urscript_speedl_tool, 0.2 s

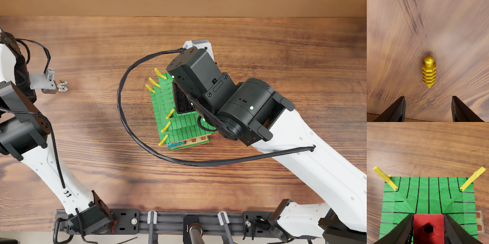R 6 521 292, -25 72 65, 96 12 25, 24. L -511 762 367, -32 93 -18, 46 -1 -89, 40. Camera 837, -1 93 36, 100 1 0

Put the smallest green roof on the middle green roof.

speedl(in_tool([0.004, -0.010, 0.011, 0.00, 0.00, 0.00]), a=5) # right
rq_move(255) # right
speedl(in_tool([0.000, 0.000, 0.000, 0.00, 0.00, 0.00]), a=5) # left
rq_move(147) # left
